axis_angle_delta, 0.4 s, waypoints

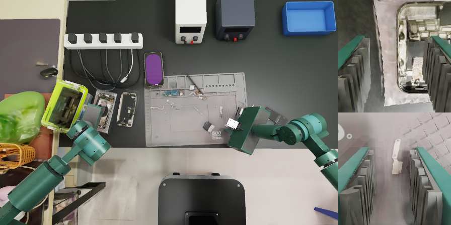R 469 -73 16, 12 24 -96, 89 -45 -1, 20. L 466 453 47, 7 26 -96, 96 -29 0, 30. Camera 421 140 814, 13 3 -99, 1 -100 -3

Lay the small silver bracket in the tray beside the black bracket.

right position: 0.1 0.1 -0.1; rotation: -0.55 0.00 -0.83 0.2; gripper: 2.0
left position: 0.0 0.0 0.0; gripper: 2.9
